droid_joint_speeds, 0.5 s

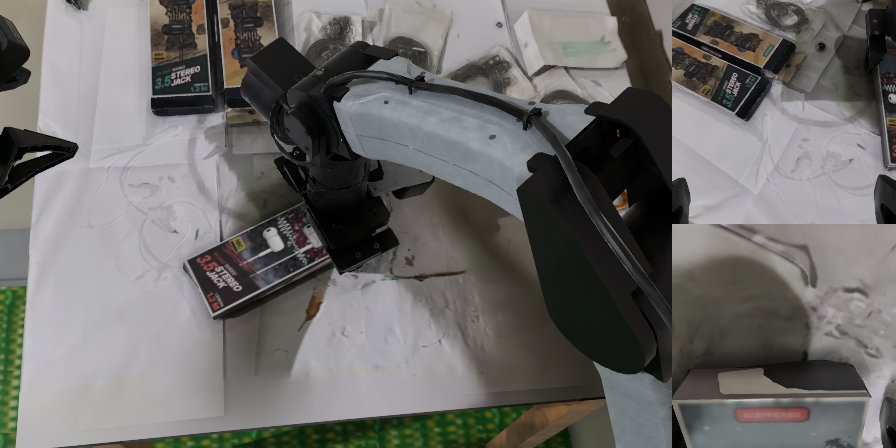R joints 41 125 91 -57 0 104, 302 -45 15, -2 -1 -100, -89 -46 2, 93. L joints 4 84 58 -33 43 48, 347 221 169, 42 -65 -63, -83 -55 1, 89. Camera 5 -2 713, 39 -6 -92, -3 -100 5

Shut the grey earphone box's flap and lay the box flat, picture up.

[0.00, -0.10, 0.25, -0.36, 0.00, 0.00, 0.04, 0.00, 0.00, 0.00, 0.00, 0.00, 0.00, 0.09]
